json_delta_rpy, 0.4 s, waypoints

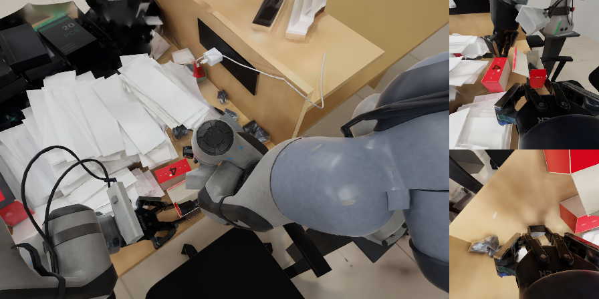R 347 -185 22, 35 -14 -92, 56 82 9, 42. L 244 -18 35, -11 -86 -50, -99 13 0, 43. Camera -7 18 810, 38 -29 -88, -59 -80 1

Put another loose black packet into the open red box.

{"right": {"position": {"x": -10.5, "y": 2.5, "z": 37.0}, "grip": 0.02}, "left": {"position": {"x": -0.4, "y": 0.2, "z": 0.3}, "rotation": {"roll": 0.3, "pitch": -0.4, "yaw": -0.2}}}
